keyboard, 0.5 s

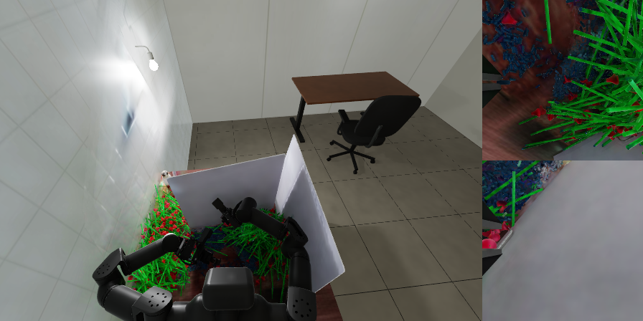R -119 1102 587, -28 81 52, 69 -21 70, 21. L -153 1153 338, 60 80 -5, 69 -55 -47, 3. Camera 1338, -2 73 69, 100 2 0

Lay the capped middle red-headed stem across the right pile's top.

R> a7 r4 w3 q11 l3 L> d1 r1 x3
